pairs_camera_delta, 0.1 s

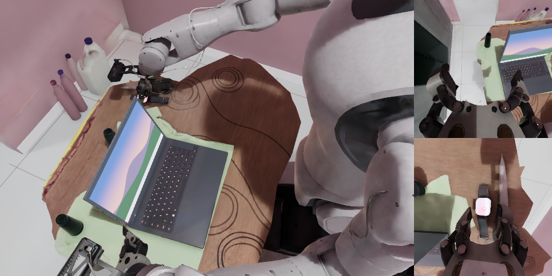R -234 -158 1063, -35 41 84, 18 -85 49, 54. L -203 244 583, -72 1 70, 42 -79 44, 121. Camera 905, 0 -51 -86

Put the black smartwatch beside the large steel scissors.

R: position x=+1 y=+1 z=+1 rotation rx=-0.1 ry=+0.2 rz=+0.2 grip=+1
